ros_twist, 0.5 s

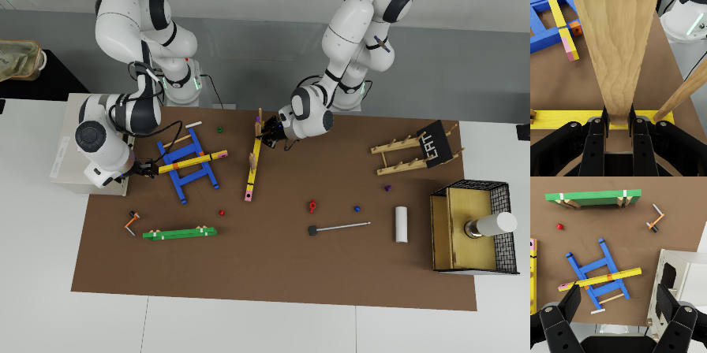R 585 -369 367, 1 -1 -100, 8 -100 1, 87. L 313 -4 82, -11 -72 -68, -99 12 4, 23. Camera 875 42 1449, -27 -1 -96, -4 100 0

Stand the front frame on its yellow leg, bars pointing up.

right_twist: {linear: {x: 0.000, y: 0.000, z: 0.000}, angular: {x: 0.00, y: 0.00, z: 0.00}}
right_gripper: {position: 0.087}
left_twist: {linear: {x: 0.002, y: 0.000, z: -0.030}, angular: {x: 0.00, y: 0.00, z: -0.02}}
left_gripper: {position: 0.000}
